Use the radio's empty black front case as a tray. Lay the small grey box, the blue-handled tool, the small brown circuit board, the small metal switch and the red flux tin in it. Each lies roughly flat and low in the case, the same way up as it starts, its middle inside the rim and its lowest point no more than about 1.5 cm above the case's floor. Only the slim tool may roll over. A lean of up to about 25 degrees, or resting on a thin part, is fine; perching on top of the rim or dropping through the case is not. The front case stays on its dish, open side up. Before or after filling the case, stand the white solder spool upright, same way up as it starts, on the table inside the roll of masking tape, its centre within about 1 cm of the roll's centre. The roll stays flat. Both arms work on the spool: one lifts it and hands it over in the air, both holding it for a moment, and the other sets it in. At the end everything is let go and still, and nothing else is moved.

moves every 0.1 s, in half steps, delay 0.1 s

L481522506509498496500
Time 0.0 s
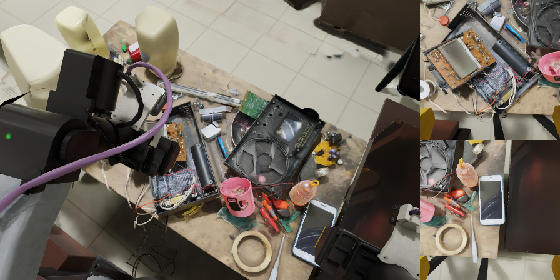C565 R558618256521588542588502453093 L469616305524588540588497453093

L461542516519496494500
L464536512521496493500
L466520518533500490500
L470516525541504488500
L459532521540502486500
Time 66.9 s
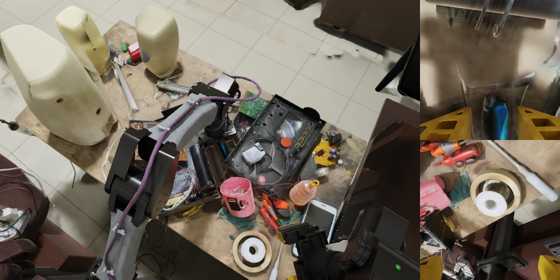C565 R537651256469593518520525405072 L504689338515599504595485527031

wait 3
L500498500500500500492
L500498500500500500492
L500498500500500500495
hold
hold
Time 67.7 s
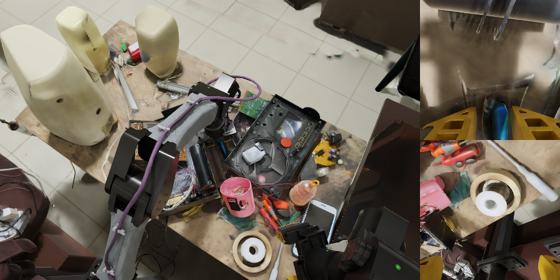C565 R537651256469593518520525405072 L504689338514599505595485527023

hold
L501498497500500500489
L501498497500500500489
L500498500500500500493
L500498500500500500494
L500498500500500500494
L500498500502500499482
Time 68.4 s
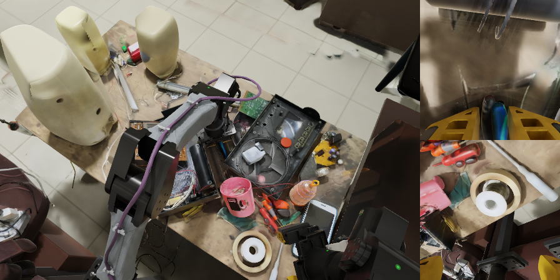C565 R537651256469593518520525405072 L504689338514599504595485527019

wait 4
L498496505
L495492513504500498490
L495490518
L493486523507500497490
L493476527509500496490
L492468530511502495490
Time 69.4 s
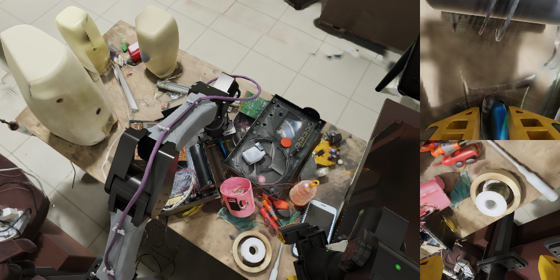C565 R537651256469593518520525405072 L503688338514599505595485527018

L497450528515502493490
L500432524518502492490
L503412521520502491490
L503394521523502487490
L506380519525512488490
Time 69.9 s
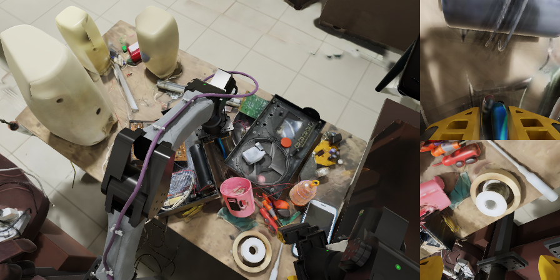C565 R537651256469593518520525405072 L503683340516598509595482527018

L507378516526522490490
L514380511526536490490
L521382503527546492490
L534390493526552495490
L545396484524554496490
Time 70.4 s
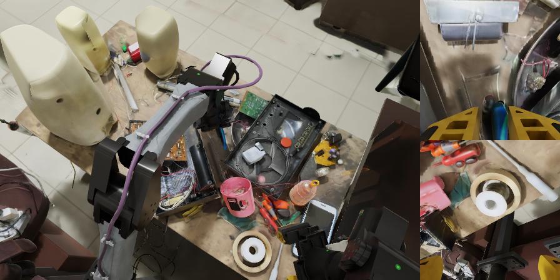C565 R537651256469593518520525405072 L504668342521596518597478508018

L560408473521556497490
L569418464518558496490
L573428458516558497490
L574436455516558497490
L577448452514558498490
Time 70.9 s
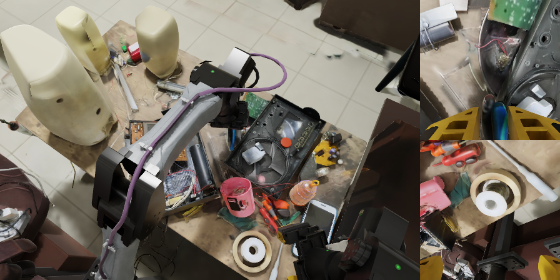C565 R537651256469593518520525405072 L515660337524595518595481474018

L580458448512556497490
L580468448510556498490
L581480450509556500490
L579496451507556501490
L580516453504556505490
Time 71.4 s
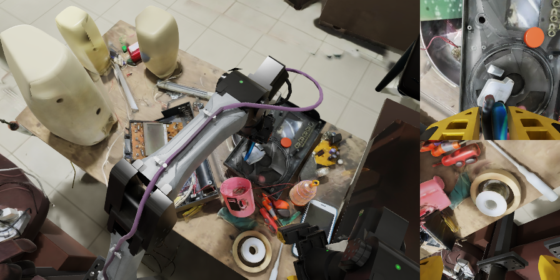C565 R537651256469593518520525405072 L529655326527595516581486444018

L572536454501554506490
L569540458501554508490
L560540462501554508490
L557536465501556506490
L547538472501556506490
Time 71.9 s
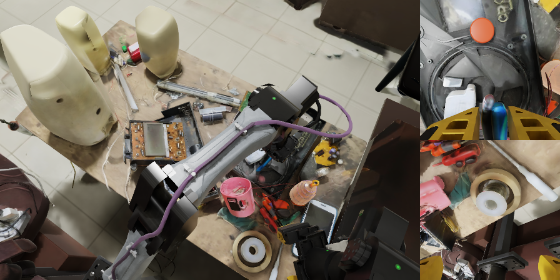C565 R537651256469593518520525405072 L541662319525596509560492421018

L537540475501554506490
L526532479500540504490
L519530485497536503490
L517526490499532503490
L515528493496530502490
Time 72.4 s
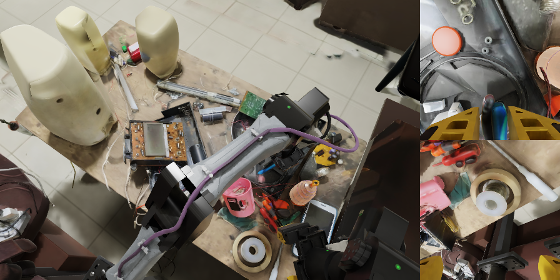C565 R537651256469593518520525405072 L545667317522597505541496409018

L513530490495522502490
L513528490494516501490
L513524490494510501490
L513518490493508499490
L513522490493506499490
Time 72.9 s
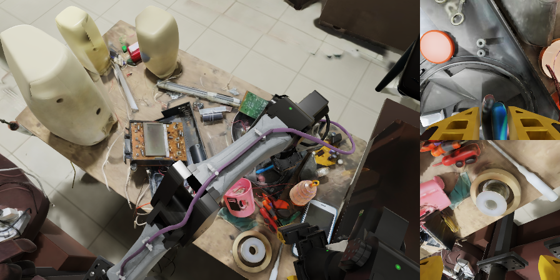C565 R537651256469593518520525405072 L545671316519598503534497406018

L513524490493506499490
L513520490493506499490
L513518490493506499490
L513516490495506498490
L513512490495506498490
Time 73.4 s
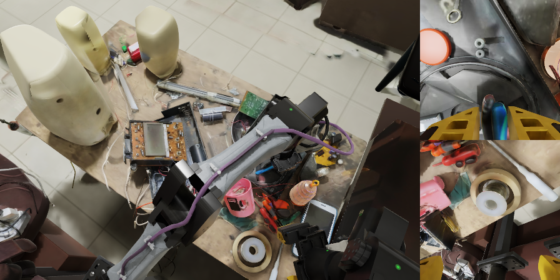C565 R537651256469593518520525405072 L545673316518598502534496406018

L514508492494506496490
L514508492495506498490
L511508491495506498490
L507506490495504498490
L503502492
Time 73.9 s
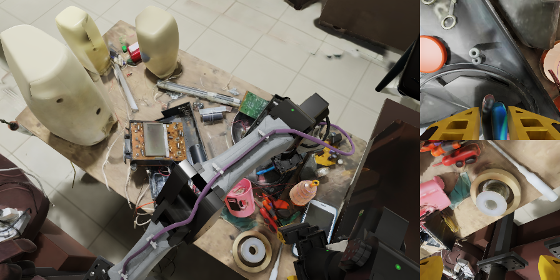C565 R537651256469593518520525405072 L546674316519598501532495405018

L500500496
hold
hold
hold
hold
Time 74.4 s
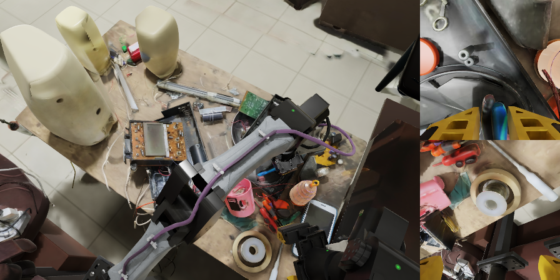C565 R537651256469593518520525405072 L547674315520598499531493405018

L498500501500498500514
L498500501500498500508
L498500501500498500506
hold
hold
hold
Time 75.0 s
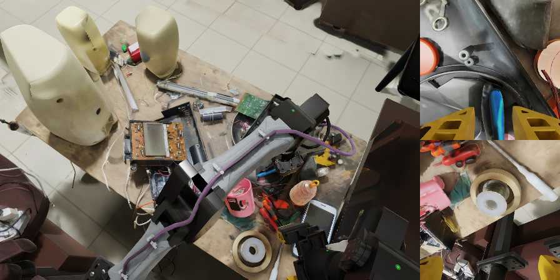C565 R537651256469593518520525405072 L547674315520598499531493405026

hold
hold
hold
hold
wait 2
L501474502505500496500
